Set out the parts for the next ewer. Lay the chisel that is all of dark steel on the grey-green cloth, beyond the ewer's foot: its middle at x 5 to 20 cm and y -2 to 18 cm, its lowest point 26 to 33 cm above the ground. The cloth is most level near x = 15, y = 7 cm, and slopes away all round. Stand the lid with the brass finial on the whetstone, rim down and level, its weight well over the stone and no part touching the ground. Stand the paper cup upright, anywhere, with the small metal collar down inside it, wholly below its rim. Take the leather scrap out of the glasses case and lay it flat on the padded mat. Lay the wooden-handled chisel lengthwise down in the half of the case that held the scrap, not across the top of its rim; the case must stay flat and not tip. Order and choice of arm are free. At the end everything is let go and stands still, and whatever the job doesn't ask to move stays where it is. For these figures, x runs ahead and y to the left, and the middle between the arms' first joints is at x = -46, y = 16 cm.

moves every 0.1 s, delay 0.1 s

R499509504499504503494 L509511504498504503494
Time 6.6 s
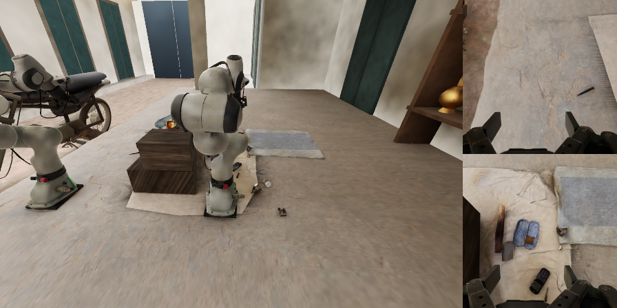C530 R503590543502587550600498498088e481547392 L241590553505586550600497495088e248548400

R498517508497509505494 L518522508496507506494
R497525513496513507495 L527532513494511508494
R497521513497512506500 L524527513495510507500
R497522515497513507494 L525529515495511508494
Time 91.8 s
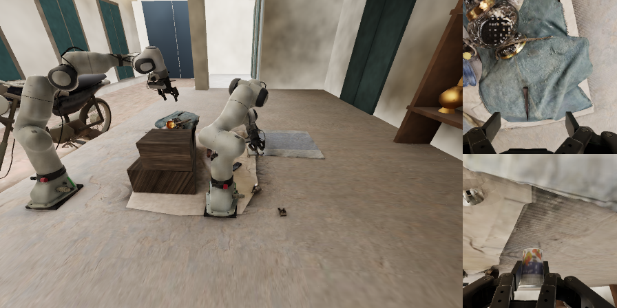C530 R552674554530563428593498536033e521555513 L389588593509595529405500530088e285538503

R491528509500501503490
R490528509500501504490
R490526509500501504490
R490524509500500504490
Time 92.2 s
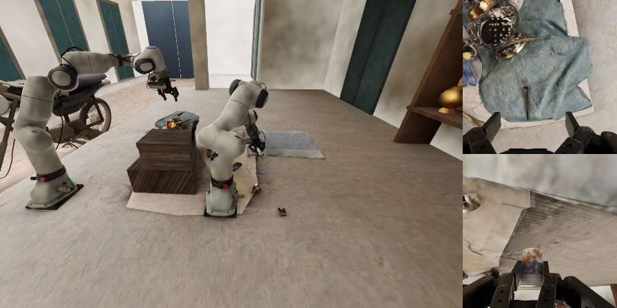C530 R553676554529562428593498536033e521556514 L389588593509595529405500530088e285538503

R490522510500500504490
R490521510500500503490
R490521510500500503490
R490521509500500503490
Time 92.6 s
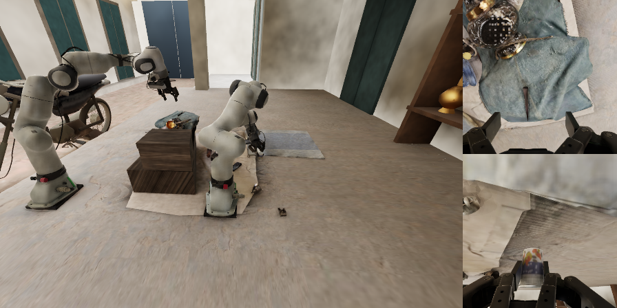C530 R553677554529562427593498536033e521557514 L389588593509595529405500530088e285538503

R491520507500501503490
R493517505500501503490
R496511502
R498504500
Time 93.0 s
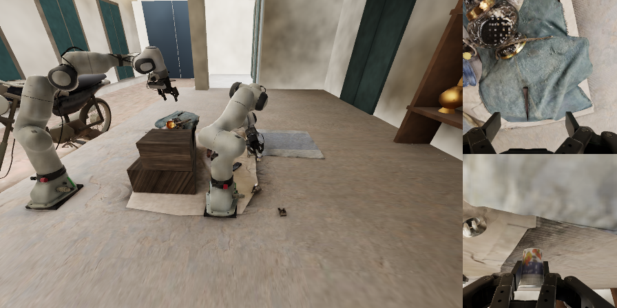C530 R550681556528563427593500536033e522561516 L389588593509595529405500530088e285538503

hold
R499496499
R499496499
R499496498
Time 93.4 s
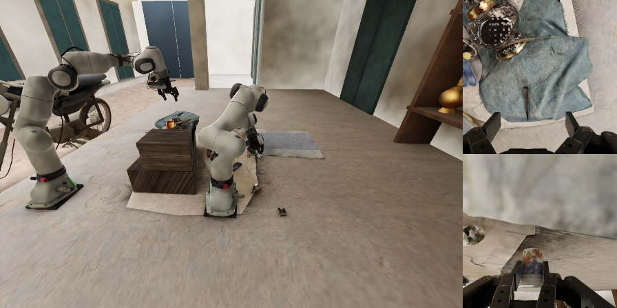C530 R551683557528563427593500536033e522562517 L389588593509595529405500530088e285538503

R498497497
R498497497
R498497497
R498497497
R498497497
R499498497
R499499497
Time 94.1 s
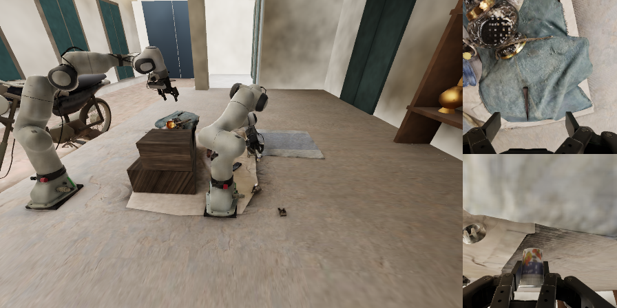C530 R550682557527563427594500535033e522562517 L389588593509595529405500530088e285538503

R499500497
R499500497
hold
hold
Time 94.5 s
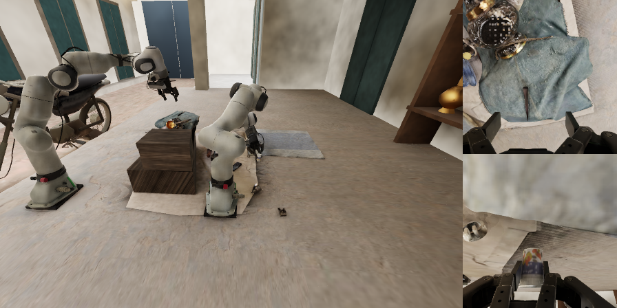C530 R550682556527563427594501535033e522561516 L389588593509595529405500530088e285538503

hold
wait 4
R500502500
R500503500
R500503500500500500524
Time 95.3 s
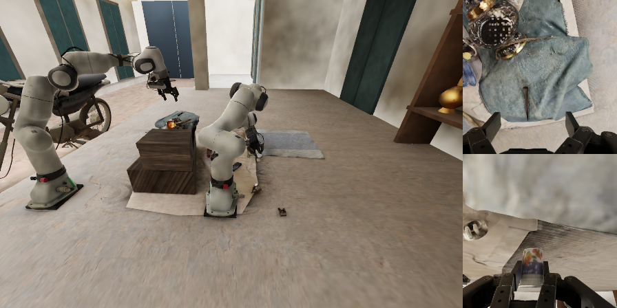C530 R550682556527563427594501535033e522561516 L389588593509595529405500530088e285538503

R500503500500500500524
R501503500500500500524
R501502500500500500517
R501502500500500500505
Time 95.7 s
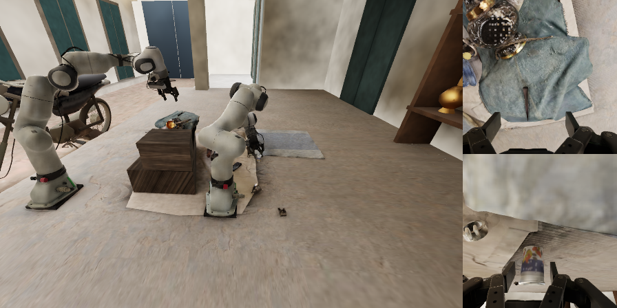C530 R550682556527563428593501535054e522561516 L389588593509595529405500530088e285538503

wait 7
R497482509
R494462517
R492455521505499503500
R489452523511498506500
